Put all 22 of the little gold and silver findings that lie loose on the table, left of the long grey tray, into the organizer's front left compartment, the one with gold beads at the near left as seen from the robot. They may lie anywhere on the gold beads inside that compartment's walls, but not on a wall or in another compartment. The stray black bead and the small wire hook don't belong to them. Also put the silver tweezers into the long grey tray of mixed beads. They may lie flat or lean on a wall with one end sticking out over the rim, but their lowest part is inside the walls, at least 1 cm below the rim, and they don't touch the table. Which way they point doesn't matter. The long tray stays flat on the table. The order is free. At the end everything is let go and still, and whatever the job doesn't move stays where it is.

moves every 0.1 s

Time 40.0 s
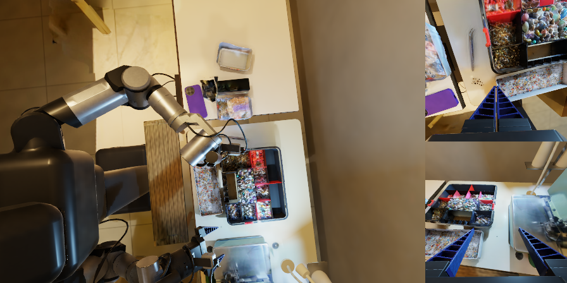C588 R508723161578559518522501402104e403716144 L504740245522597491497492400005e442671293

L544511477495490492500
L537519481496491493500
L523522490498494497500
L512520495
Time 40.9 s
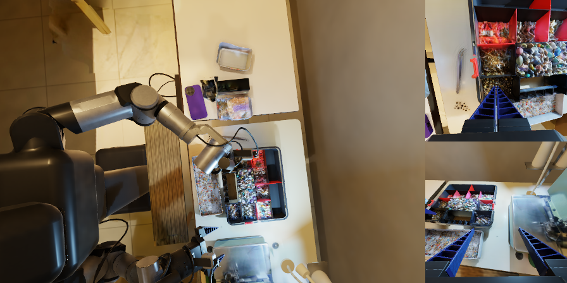C588 R508723161578559518522501402104e403716144 L518749238530595489507487401005e446675282

L500500500500501499509
L500499500500501500509
L497493503501500500506
L494486504
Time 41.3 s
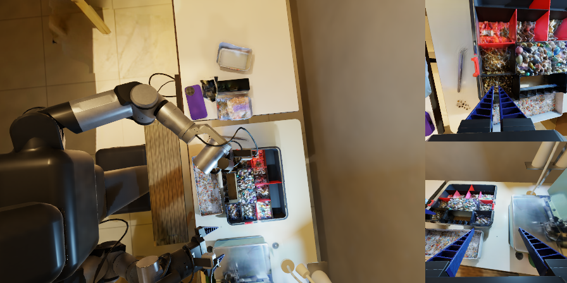C588 R508723161578559518522501402104e403716144 L517747239530595490506488401013e445674283

L485479511500496503500
L477476519500491507500
L470484529501488510511
L465493533501486511511
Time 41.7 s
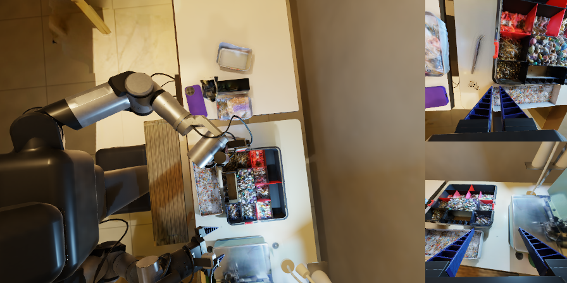C588 R508723161578559518522501402104e403716144 L506740248520598495522490403020e444672290

L466513534502485512506
L470527530502486512500
L478537521501487512500
L486540515501487511500
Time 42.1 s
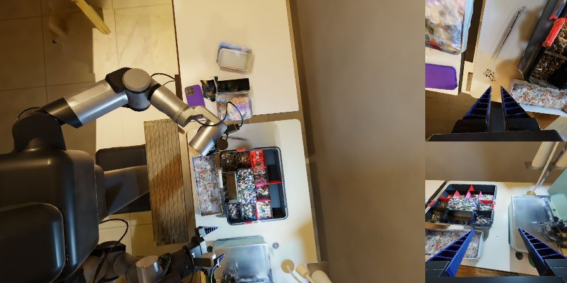C588 R508723161578559518522501402104e403716144 L496751259504600499542498409023e441675293

L493532506501492506500
L497524504501497502500
L499512501
L498505500
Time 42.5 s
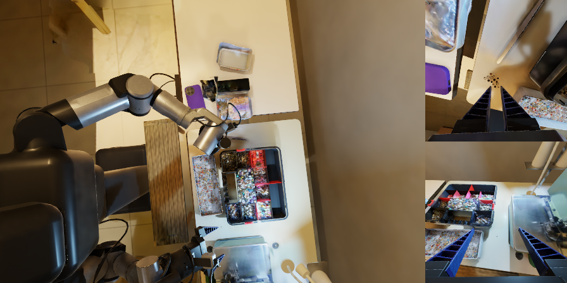C588 R508723161578559518522501402104e403716144 L494759260500600500547500412023e441678290

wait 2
L499502500
L498505500
L498506500
L499505499
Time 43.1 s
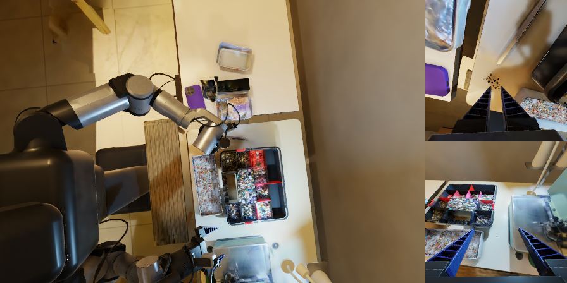C588 R508723161578559518522501402104e403716144 L494761260500600500547500412023e440679290

L500504499
L500504500
L499503501500500500485
L499501501500500500485
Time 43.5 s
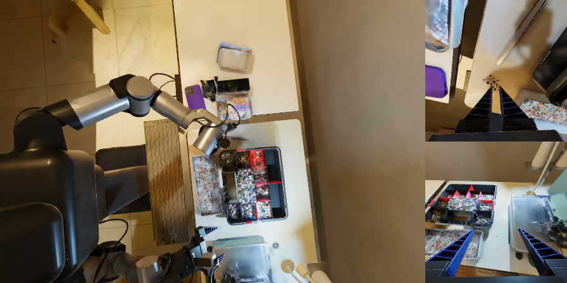C588 R508723161578559518522501402104e403716144 L494762259501600500546500411014e440679290

L499500501500500500491
hold
hold
hold
L500492500
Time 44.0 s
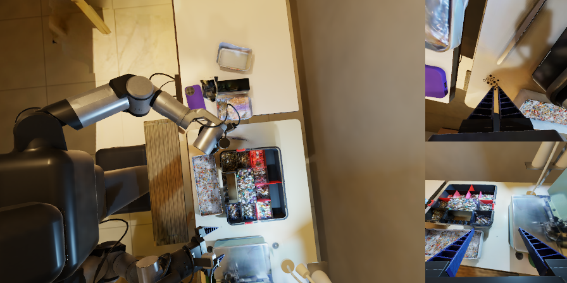C588 R508723161578559518522501402104e403716144 L494761260500600500547500412011e440679290

L500484500
L502467498
L502455498
L504469498
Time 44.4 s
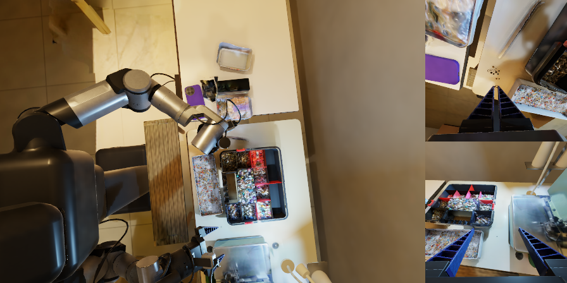C588 R508723161578559518522501402104e403716144 L494749260500600501547501412010e441675293

L503490498
hold
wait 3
L505492494498501498500
L509485490497502495500
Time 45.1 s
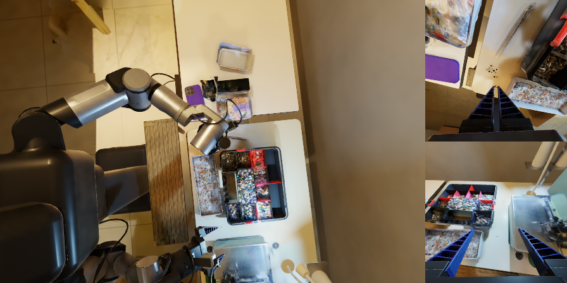C588 R508723161578559518522501402104e403716144 L495746258502600499546498411010e441673293

L521480480496503491500
L528480471495503489500
L535487462493504487500
L537494459493504486500
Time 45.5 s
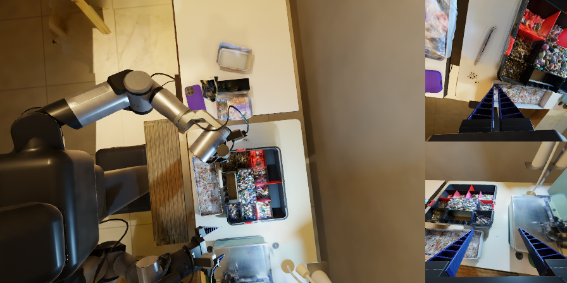C588 R508723161578559518522501402104e403716144 L507740246519598490540484410010e443673290

L534507464494503487500
L531517469494503488500
L518524482497502494500
L508523492
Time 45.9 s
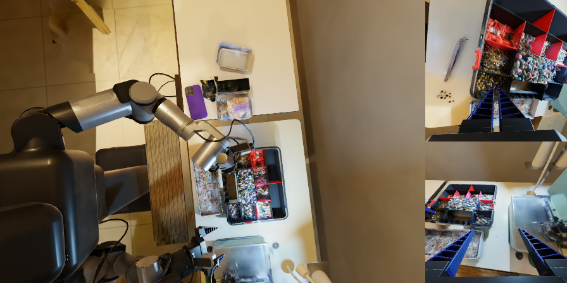C588 R508723161578559518522501402104e403716144 L517746235531594483533473410010e444676284

L504513499
L501505501
hold
hold
hold
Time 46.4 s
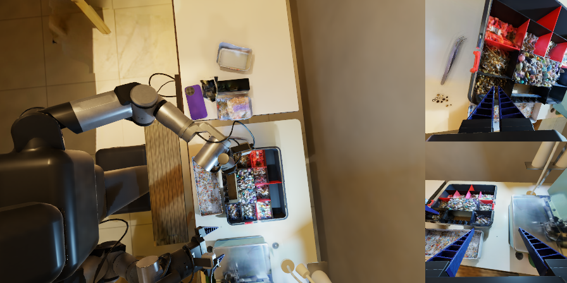C588 R508723161578559518522501402104e403716144 L518749235531594483534473410010e444677282

L500500500500500500510
L500499500500500500510
L497492502500500500507
L493486505
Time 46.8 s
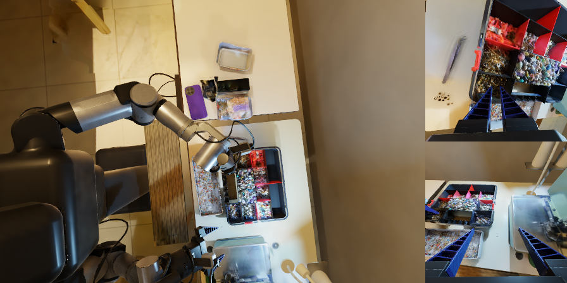C588 R508723161578559518522501402104e403716144 L517747235531594484534473410019e444677284

L484479514502501503500
L475477521504503507500
L468483530506504509500
L463491535507504510500
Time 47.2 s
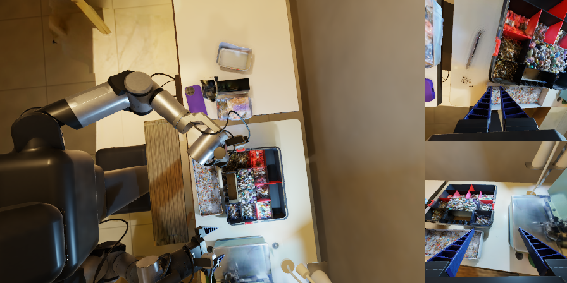C588 R508723161578559518522501402104e403716144 L505740245519597489532483407019e442673291

L463510536507504511500
L466525533507504511500
L474537524507504511500
L484540516506503510500
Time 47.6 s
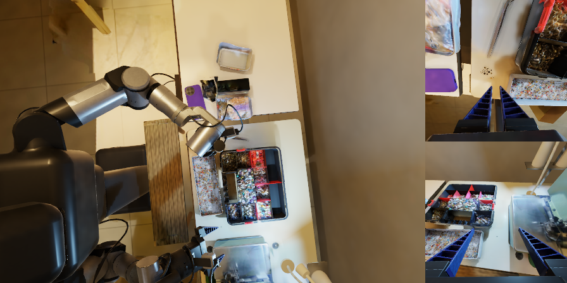C588 R508723161578559518522501402104e403716144 L494751257504600498528497404019e440675294

L492533507503501506500
L497525504
L499513502
L499504501
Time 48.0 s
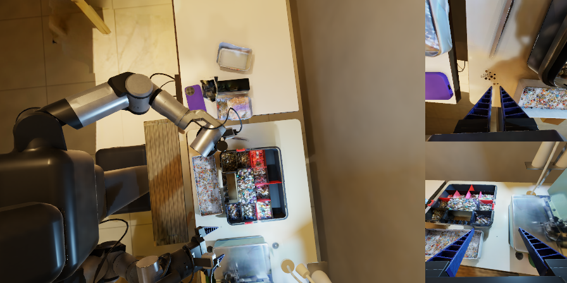C588 R508723161578559518522501402104e403716144 L492759258500600500527500404019e440678291

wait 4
L500502500
L500504500500498500500
L499506500
L499506500
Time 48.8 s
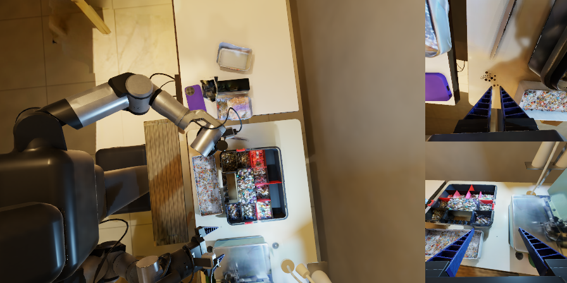C588 R508723161578559518522501402104e403716144 L492760258501600500529500404019e440678291

L499505500
L499504500
L499503500500500501488
L499502500500500501488
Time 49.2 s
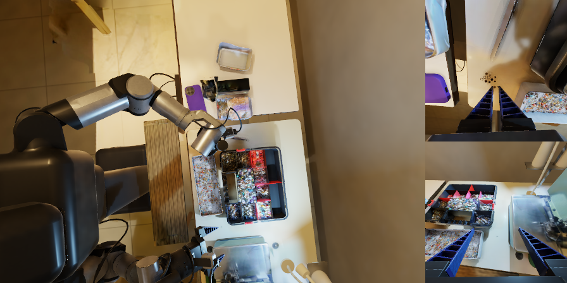C588 R508723161578559518522501402104e403716144 L492762258500600500529500404012e440679290

L500500500500500500493
hold
hold
hold
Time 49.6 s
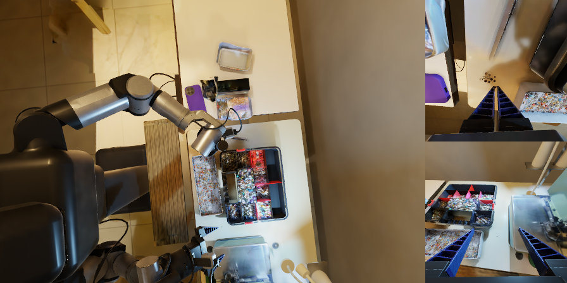C588 R508723161578559518522501402104e403716144 L492762258500600500529500404008e440679290

L499492500
L500484500
L501467499
L502455499
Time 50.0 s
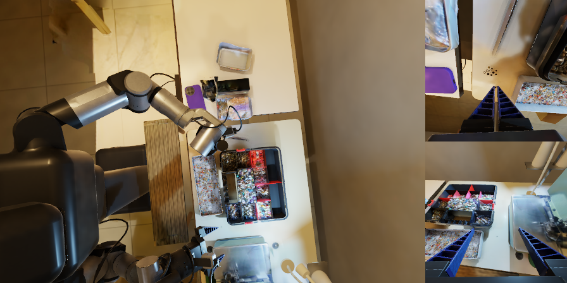C588 R508723161578559518522501402104e403716144 L491753259499600500529500404008e440676292

L503470498
L502490498
hold
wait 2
L504493495500505498500
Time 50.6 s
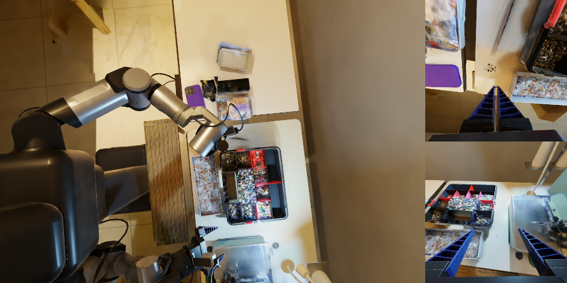C588 R508723161578559518522501402104e403716144 L492748258501600500528500404008e441673293

L509486492499509495500
L520481482499515491500
L529480475498520489500
L535486466498524488500
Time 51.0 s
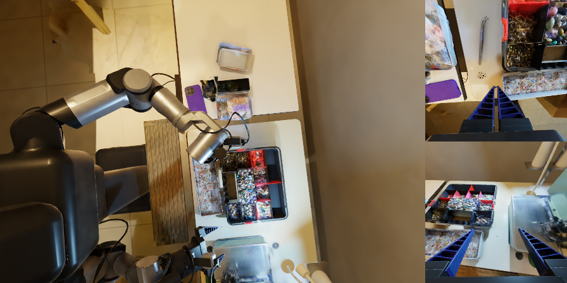C588 R508723161578559518522501402104e403716144 L501741250513599496503496400008e443671291

L538494465498524487500
L534508468498523487500
L531518474498521488500
L518523484499512494500
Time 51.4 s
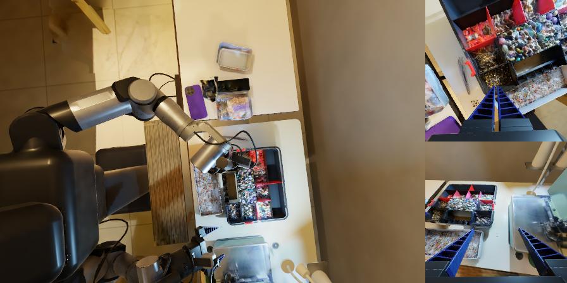C588 R508723161578559518522501402104e403716144 L515744238527595487471495404008e446672285

L509522493500504498500
L503513499
L500505500
hold
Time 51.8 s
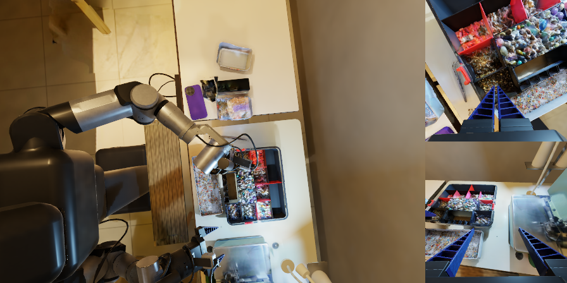C588 R508723161578559518522501402104e403716144 L516749237528595486469495405008e446674282

hold
L501500500500500500514
L501499500500500500514
L497492502500500500509
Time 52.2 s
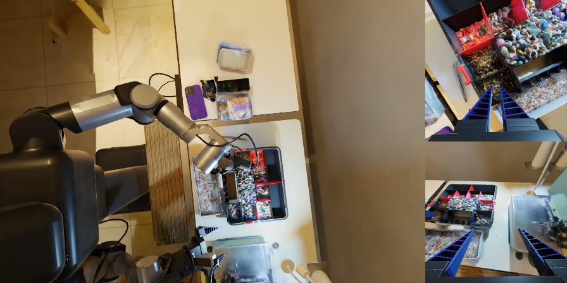C588 R508723161578559518522501402104e403716144 L516748237528595486469495405021e446673283

L494485504
L487479516503508503500
L479476525505517505500
L475483538507522506500
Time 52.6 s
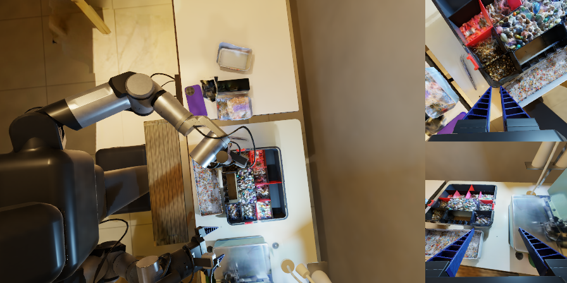C588 R508723161578559518522501402104e403716144 L509741245520597487453498412021e444670290

L471493544508525507500
L471512544509526509500
L473526541509526509500
L480537530509523508500
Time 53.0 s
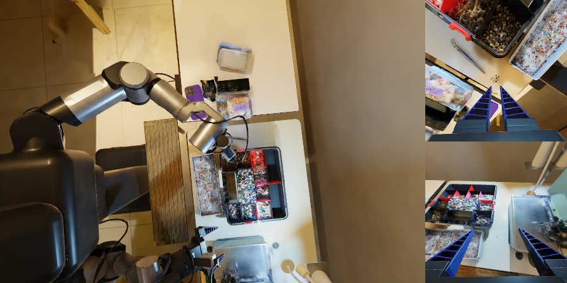C588 R508723161578559518522501402104e403716144 L498747262506600495423501436021e442668296

L487540522508520507500
L493534508504512505500
L497526506502502502500e498515491
L500513502e498510496
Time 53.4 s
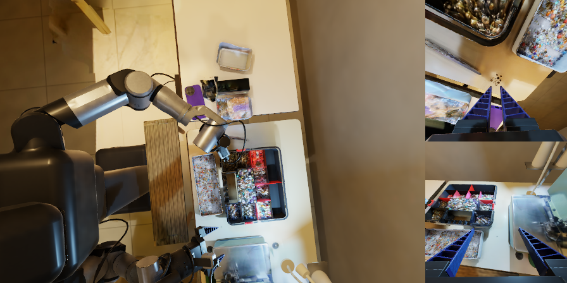C588 R508723161578559518522501402104e403716144 L496759266500600501415500448021e442673292

L499504500
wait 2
L500501499
L500504498499499500500
L500506498
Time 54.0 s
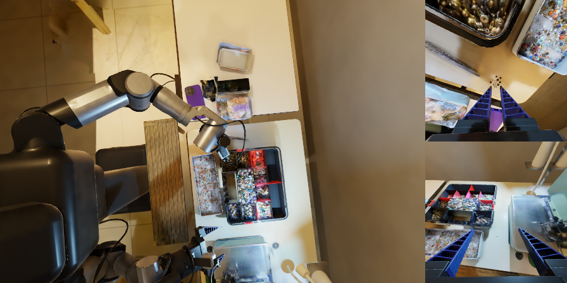C588 R508723161578559518522501402104e403716144 L496760265500600500415500447021e441674292

L499506500
L499504500
L499504501
L500503500501500500487
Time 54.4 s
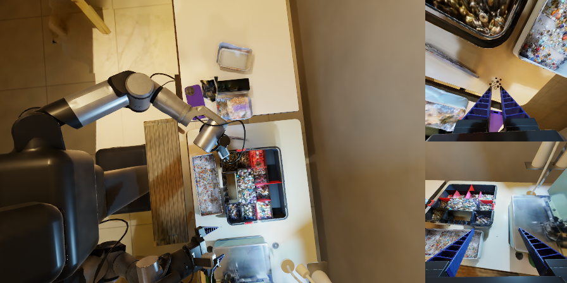C588 R508723161578559518522501402104e403716144 L496762265500600500415500447019e441675292

L499502501501500500487
L499501500500500500493
hold
hold
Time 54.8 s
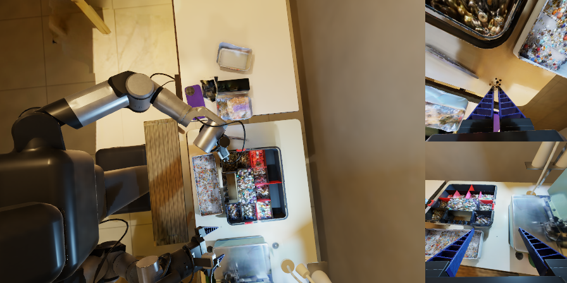C588 R508723161578559518522501402104e403716144 L496762265500600500415500447011e441675292

hold
L500492501
L500483501
L501467499
L501456498
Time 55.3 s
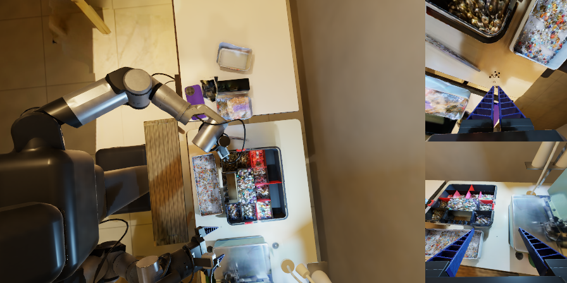C588 R508723161578559518522501402104e403716144 L495753266499600500416500446011e441672294

L503470498
L503489498
hold
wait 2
L503494495499501498500
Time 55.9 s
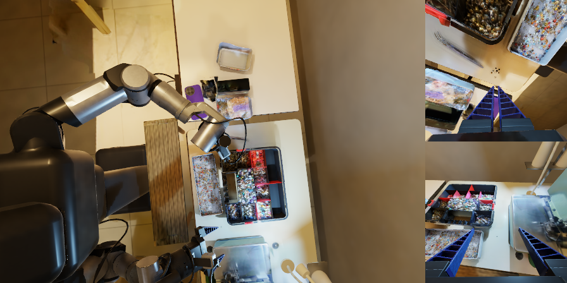C588 R508723161578559518522501402104e403716144 L496748265500600500415500447011e442669295

L506489490498502497500
L514484481496503493500
L520482473495504491500
L524485464494506490500
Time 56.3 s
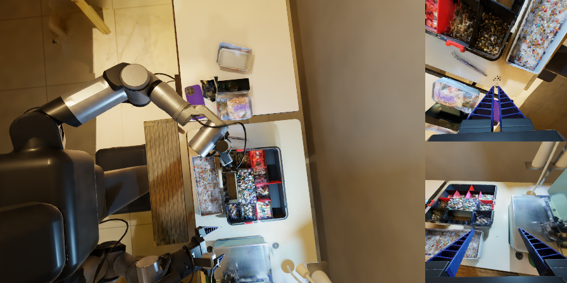C588 R508723161578559518522501402104e403716144 L502742257510599494413506451011e443668294

L527489458494507489500
L528496457494507488500
L529501457494506488500
L524512464494505490500
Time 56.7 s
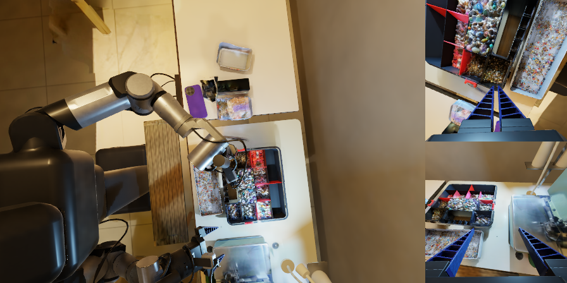C588 R508723161578559518522501402104e403716144 L514741239526595483411517458011e445670288

L520519471495505492500
L512522485498502496500
L507520493
L503512499
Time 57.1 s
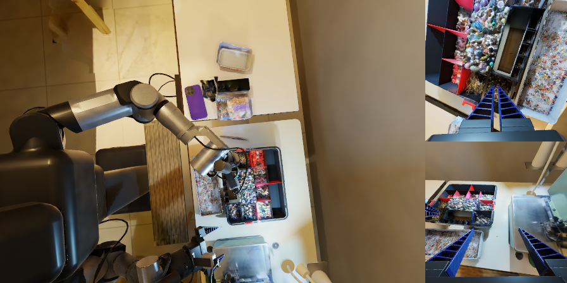C588 R508723161578559518522501402104e403716144 L518748232530593479411520460011e446674283

L500505501
hold
hold
L500500501500500500511
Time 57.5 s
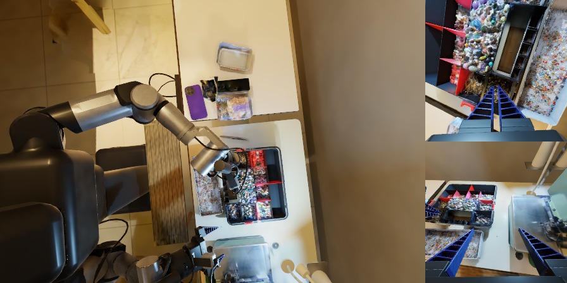C588 R508723161578559518522501402104e403716144 L518748232530593479411520460013e446674283

L500500501500500500511
L497493504500500500507
L494486506
L486479516503502503500
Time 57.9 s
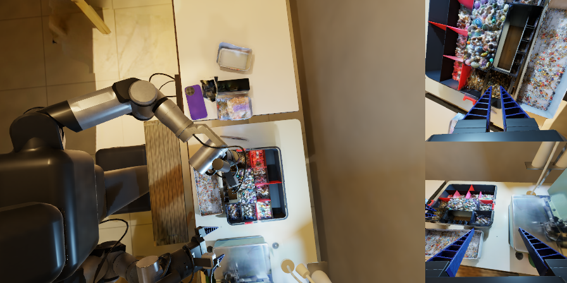C588 R508723161578559518522501402104e403716144 L516745235529594480410520461021e445672286

L478477524505505507500
L475483535507507509500
L471492541509508510500
L471510541509507510500
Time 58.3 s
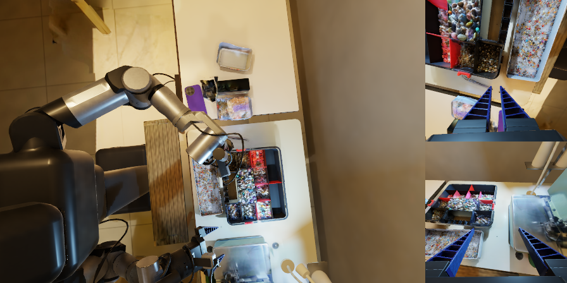C588 R508723161578559518522501402104e403716144 L505741250515598489405511472021e444668292

L473525537509507510500
L479537528509507511500
L488540519508506510500
L494533508504503506500
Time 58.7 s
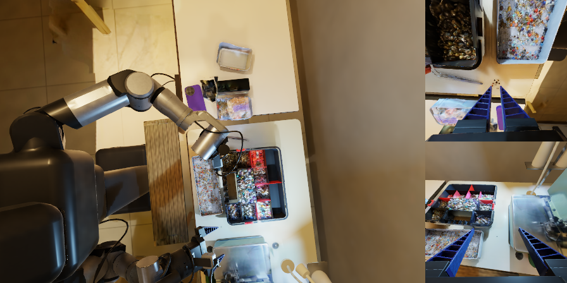C588 R508723161578559518522501402104e403716144 L498754259501600499402501482021e443671291

L498525505
L499513502
L498505500
L500500500
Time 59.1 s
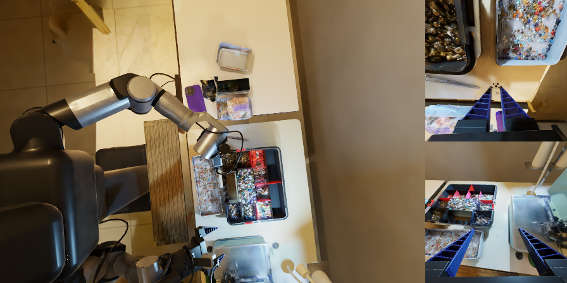C588 R508723161578559518522501402104e403716144 L497759260500600500402500482021e443673289

hold
L500502500
L500504500500499500500
L500506500
L500506500
L500505500
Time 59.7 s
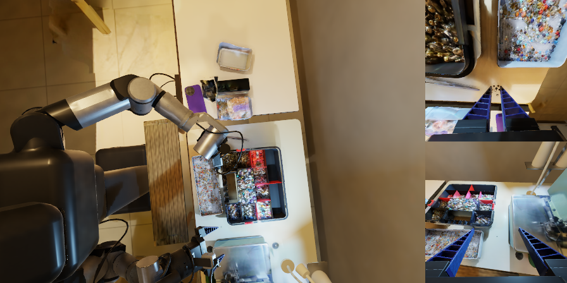C588 R508723161578559518522501402104e403716144 L497761260500600499402500481021e443674288

L499504500
L499502500501500500486
L500501500501500500486
L500500500500500500493
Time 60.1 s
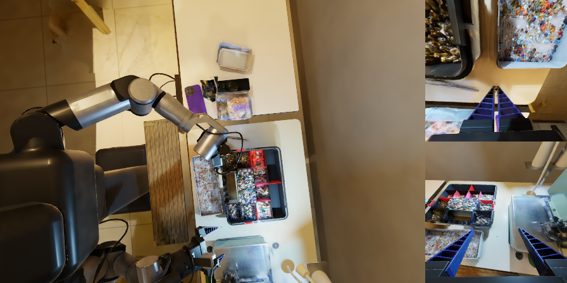C588 R508723161578559518522501402104e403716144 L497762260500600500402500481009e443674288

hold
hold
hold
L500492500
L500483500
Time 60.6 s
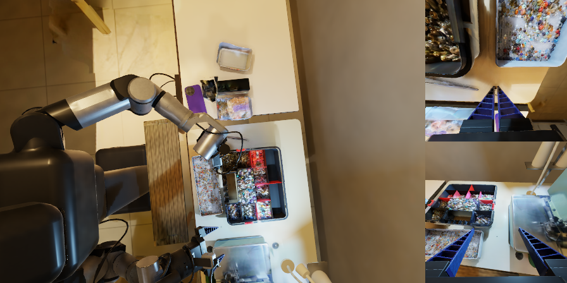C588 R508723161578559518522501402104e403716144 L497760260499600500402500481009e443673289

L502467499
L501456499
L503470499
L502490498
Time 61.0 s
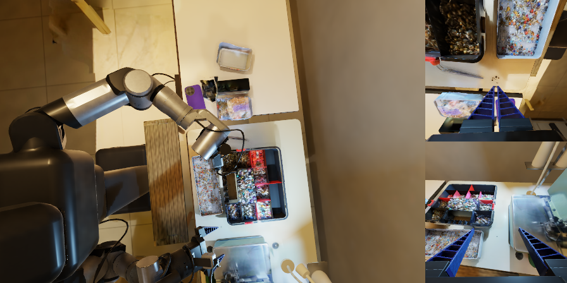C588 R508723161578559518522501402104e403716144 L497748260500600500402500481009e444668292

hold
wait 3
L505490492498495498500
L511481485495489496500
L524477470492482492500
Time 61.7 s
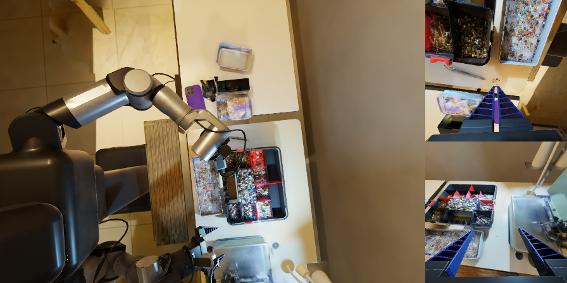C588 R508723161578559518522501402104e403716144 L500743256504600496405503469009e445668291

L533480460490476490500
L536495453489475489500
L536509456489475489500
L523521470492484493500
